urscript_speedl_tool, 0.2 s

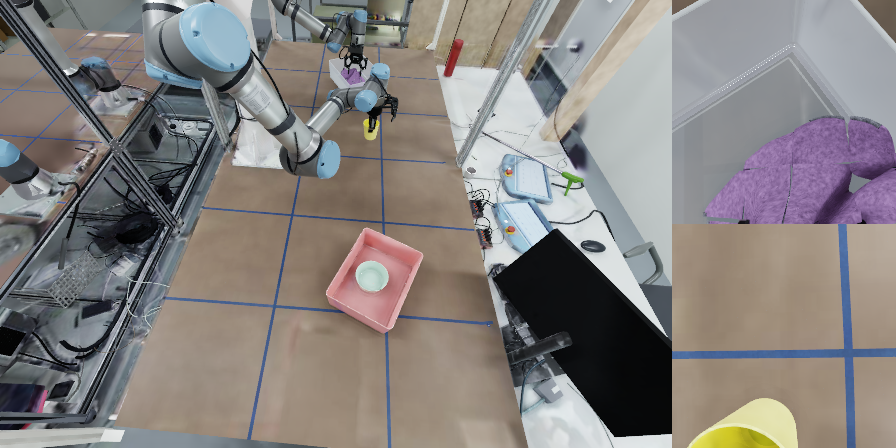R 192 884 1161, 2 99 14, -9 14 -99, 4. L 140 949 1782, -5 97 -23, -98 0 18, 71. Camera 1016, 2 82 57, 100 -3 0

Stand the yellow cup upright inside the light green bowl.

speedl(in_tool([0.000, 0.008, -0.008, 0.00, 0.00, 0.00]), a=5) # right
rq_move(255) # right
speedl(in_tool([0.002, -0.001, -0.001, 0.00, 0.00, 0.00]), a=5) # left
rq_move(145) # left
